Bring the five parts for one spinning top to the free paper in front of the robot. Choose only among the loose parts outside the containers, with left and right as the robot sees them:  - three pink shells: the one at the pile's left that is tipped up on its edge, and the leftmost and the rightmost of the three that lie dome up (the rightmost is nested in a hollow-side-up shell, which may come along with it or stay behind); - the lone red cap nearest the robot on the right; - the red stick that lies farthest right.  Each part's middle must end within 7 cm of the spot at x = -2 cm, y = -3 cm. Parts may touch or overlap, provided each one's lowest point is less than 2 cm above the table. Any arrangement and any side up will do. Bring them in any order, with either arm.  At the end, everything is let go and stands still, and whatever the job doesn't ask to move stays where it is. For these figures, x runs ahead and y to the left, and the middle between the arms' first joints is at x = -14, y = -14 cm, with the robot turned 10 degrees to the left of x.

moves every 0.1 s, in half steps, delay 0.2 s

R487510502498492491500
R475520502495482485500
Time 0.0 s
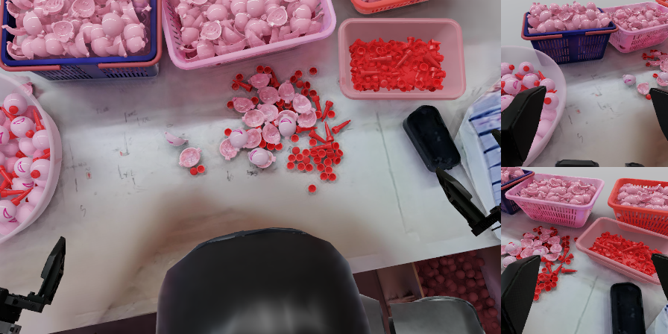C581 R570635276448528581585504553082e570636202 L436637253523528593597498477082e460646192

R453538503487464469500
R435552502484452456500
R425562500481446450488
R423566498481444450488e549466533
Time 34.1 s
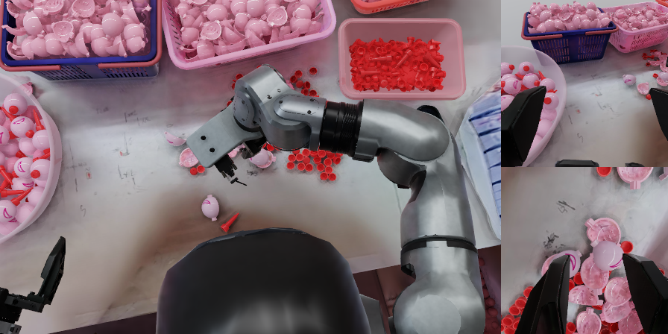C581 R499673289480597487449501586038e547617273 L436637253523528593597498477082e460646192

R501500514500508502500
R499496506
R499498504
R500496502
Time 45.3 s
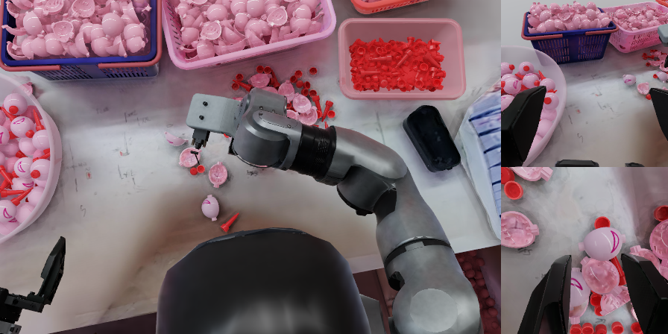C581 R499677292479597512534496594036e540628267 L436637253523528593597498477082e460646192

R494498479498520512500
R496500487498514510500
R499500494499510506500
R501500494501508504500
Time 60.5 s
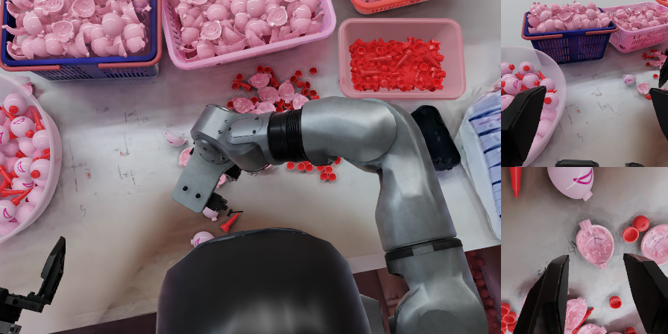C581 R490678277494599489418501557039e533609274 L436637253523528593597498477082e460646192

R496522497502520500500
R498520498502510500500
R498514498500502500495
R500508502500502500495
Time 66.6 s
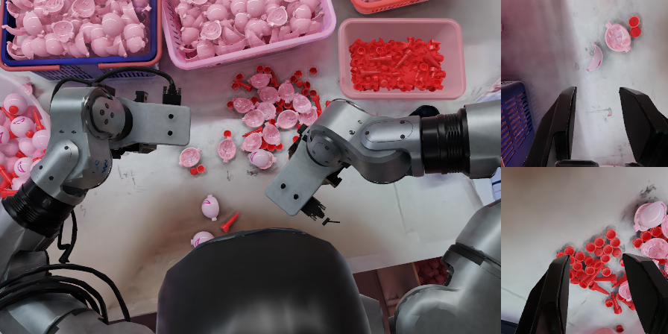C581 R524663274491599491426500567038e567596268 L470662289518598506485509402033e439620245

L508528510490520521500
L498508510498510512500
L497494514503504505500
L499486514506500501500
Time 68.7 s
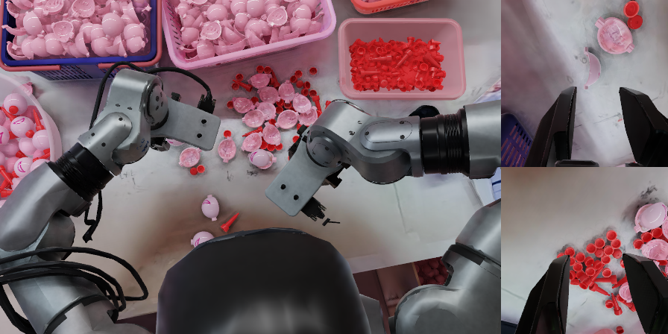C581 R524663274491599490426500567038e567596268 L472672289504600495470496405033e445620252

L503518515506500501500e506490509
L506520511
L506520513
L506518513
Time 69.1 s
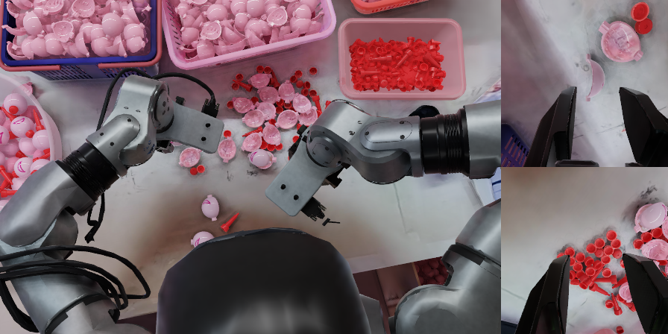C581 R524663274491599490426500567038e567596268 L472676289502600496471497404033e446621253

L501510514506498499500
L501506514506498499500
L503504515506500499500
L503500515
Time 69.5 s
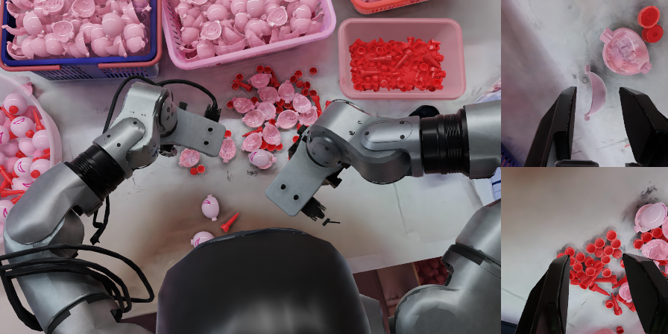C581 R524663274491599490426500567038e567596268 L473681289503600496471497404033e447623253

L503496517506500499500
L501490516506500499474
L501488516506500499474
L501484516506500499480
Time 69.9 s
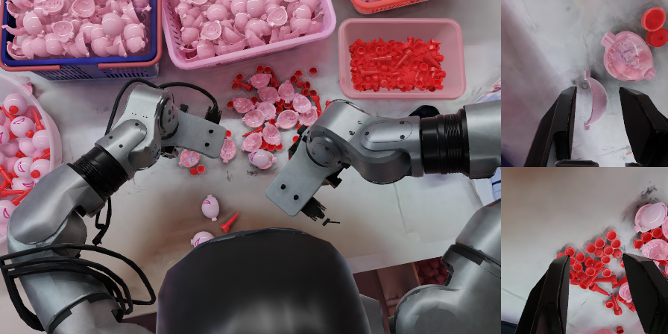C581 R524663274491599490426500567038e567596268 L473683289503600496471497404021e447623253

L501484516506500499490e501482508
L501472514506500499490e499476508
L506462513504500499490
L506460513
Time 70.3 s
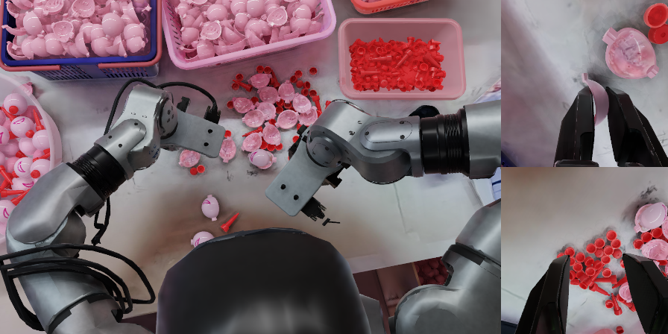C581 R524663274491599490426500567038e567596268 L472682289503600496471497404011e447622253

L506456513
L503454515
L505456515506500499490
L505466517506500499490
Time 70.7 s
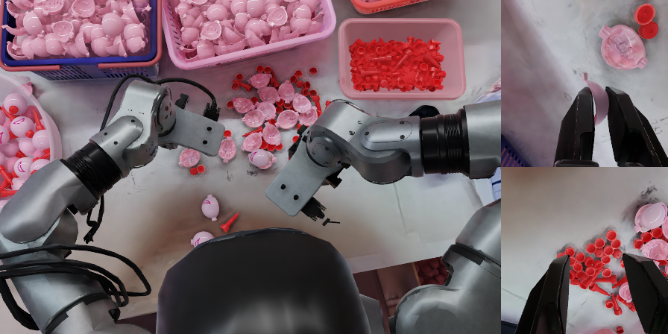C581 R524663274491599490426500567038e567596268 L472677289502600496471497404011e446619254

L505476515506500499490
L505480517507498497490
L505482517507498497490
L503482517507498497490
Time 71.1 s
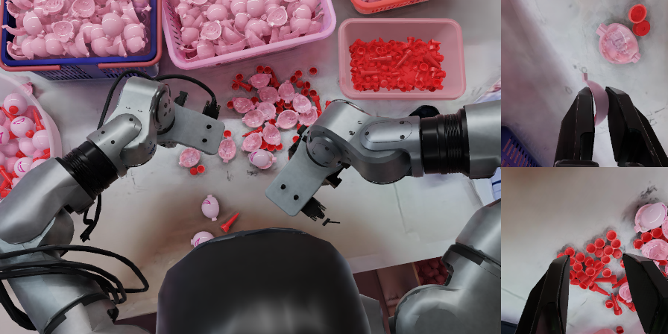C581 R524663274491599490426500567038e567596268 L473675289502600496470496405011e446618254

L503482517506500499490
L503482517506500499490
L505482517506500499490
L505482517506500499490
L505482517506500499490
L505484517507500497490
L505484517507500497490
L504486513
L502488513
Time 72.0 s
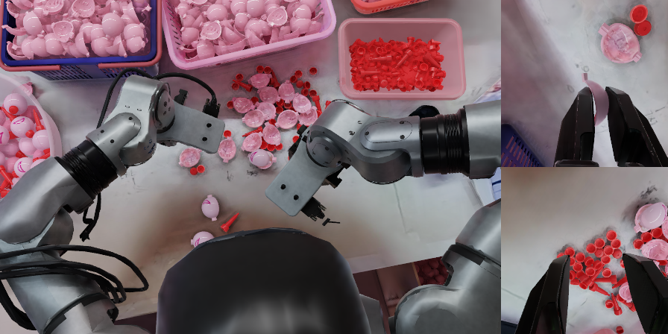C581 R524663274491599490426500567038e567596268 L473674289503600496470497405011e446618254

L502488513
L502488513
L502488511
L502488511
L502488511
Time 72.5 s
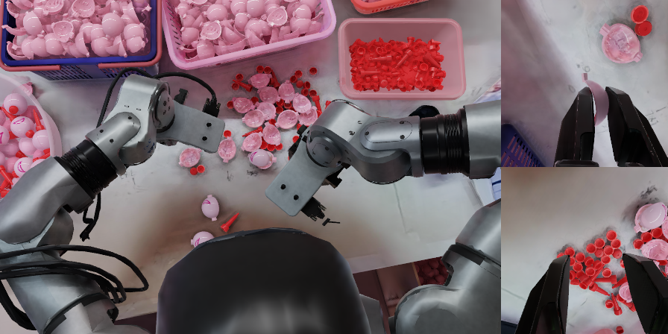C581 R524663274491599490426500567038e567596268 L473674289503600496470497405011e446618254

L502488511
L502488511
L502492509
L501496506
L501496504
L501496504
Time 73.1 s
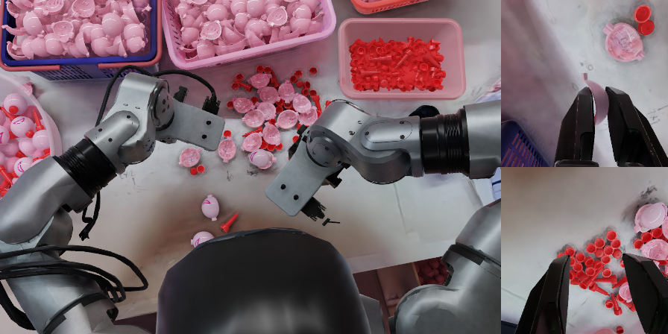C581 R524663274491599490426500567038e567596268 L473673290503600498470499404011e446617254

L501496504
L501496504
L501496504
L501496504
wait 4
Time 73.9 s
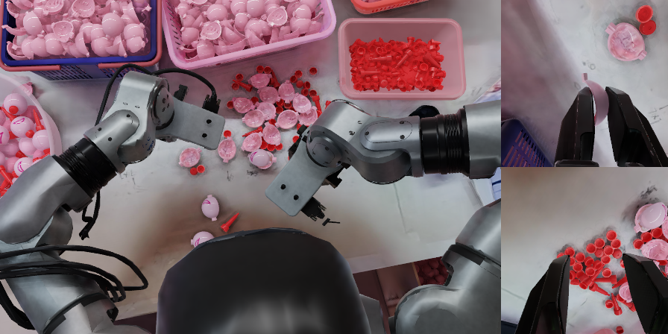C581 R524663274491599490426500567038e567596268 L473673291503600498470499404011e445617254

L500496490
L502490478
L505486452
L509486430
L510492412
L511496404
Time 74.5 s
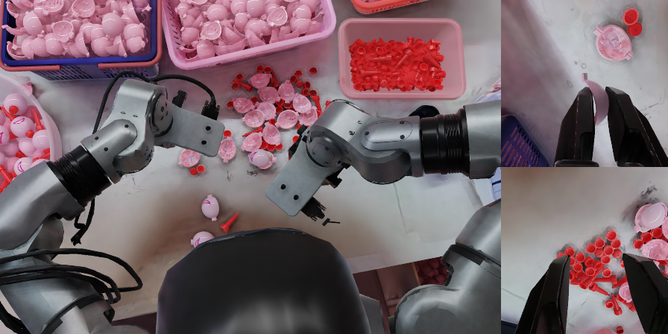C581 R524663274491599490426500567038e567596268 L473671285503600499471500404011e442616251

L513510395
L513522386
L508538402500500498490
L504544421
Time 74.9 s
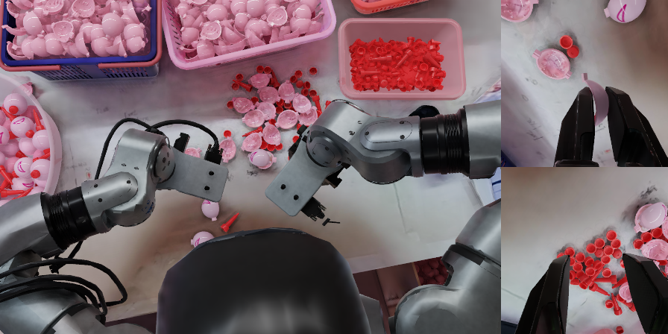C581 R524663274491599490426500567038e567596268 L475671267504600498471499404011e438617245

L501546449
L502542468
L501532484
L498524487
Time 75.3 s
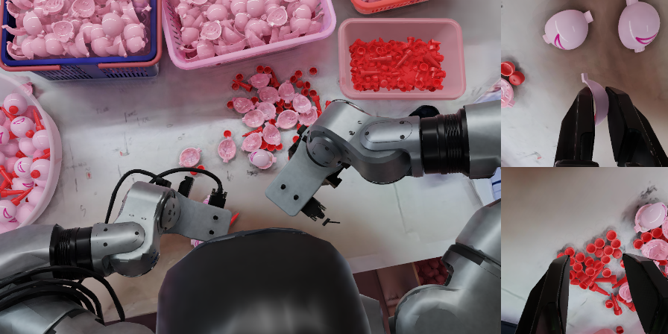C581 R524663274491599490426500567038e567596268 L476678257505600499472500404011e436621241

L499516492
L502512490
L502508490496502501525
L500506488496502501525
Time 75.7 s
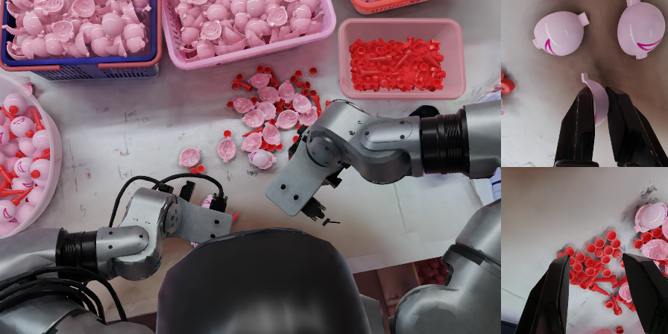C581 R524663274491599490426500567038e567596268 L476681257505600500472501404011e437623241

L498504489496502501519
L498504489
L498504489
L498504489
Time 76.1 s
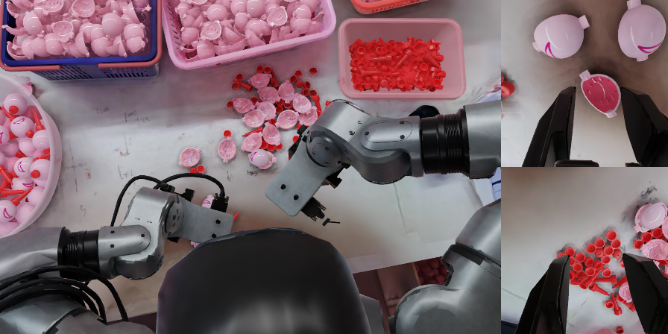C581 R524663274491599490426500567038e567596268 L476681257505600499472500404035e437623241

L498504491
L499504492
L500504490
L498504489
L500504490
L500504490
L500504490
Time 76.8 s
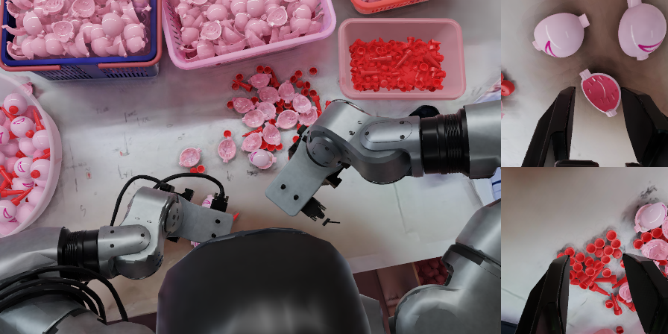C581 R524663274491599490426500567038e567596268 L476681257505600499472500404035e437622241

L500504490
L500504490
L498488489
L497472493
L485440505
L475418514
L465424522
L462440528
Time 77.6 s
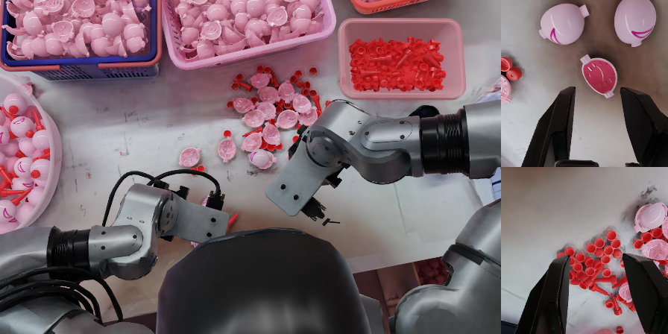C581 R524663274491599490426500567038e567596268 L472672259503600499473500404035e435618240

L466464530
L468478529
L480490521
L481494517
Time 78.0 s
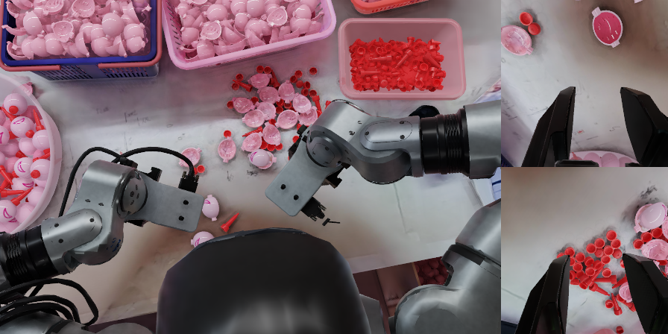C581 R524663274491599490426500567038e567596268 L466664264504600498471499404035e431610236

L492496509
L495498505
hold
hold
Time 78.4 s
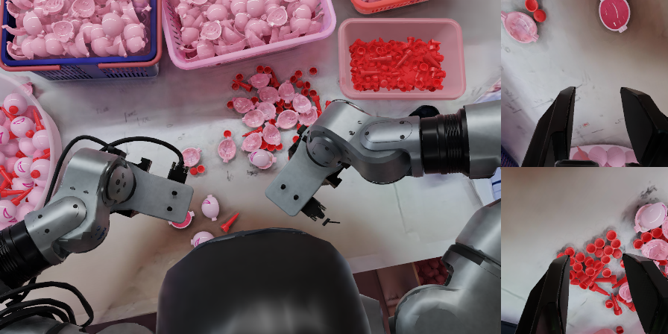C581 R524663274491599490426500567038e567596268 L464663265504600498471499404035e431609234

hold
hold
hold
hold
hold
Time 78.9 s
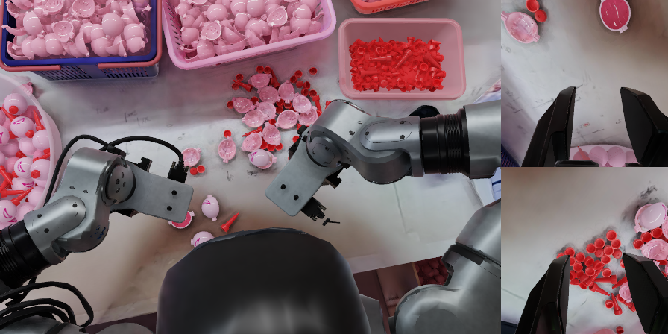C581 R524663274491599490426500567038e567596268 L464663266505600498471499404035e431609234

hold
hold
hold
hold
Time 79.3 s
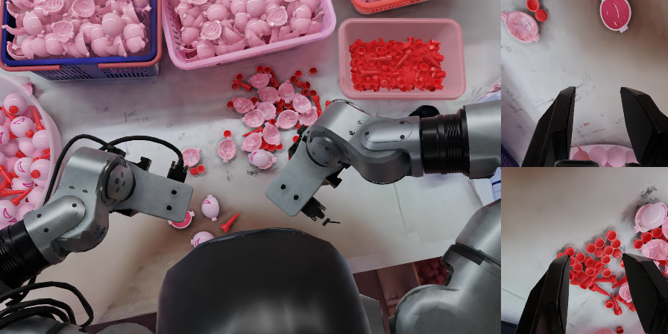C581 R524663274491599490426500567038e567596268 L464663266505600498471499404035e431609234

hold
hold
hold
hold
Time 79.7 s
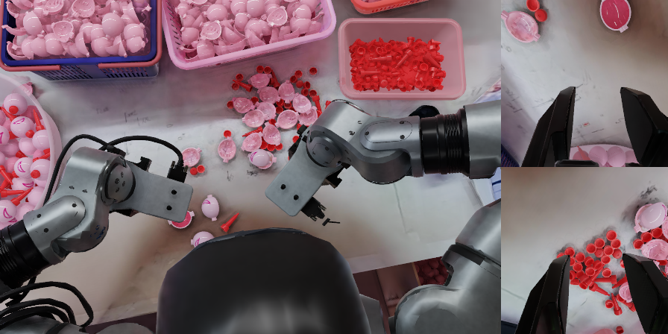C581 R524663274491599490426500567038e567596268 L464663266505600498471499404035e431609234

done
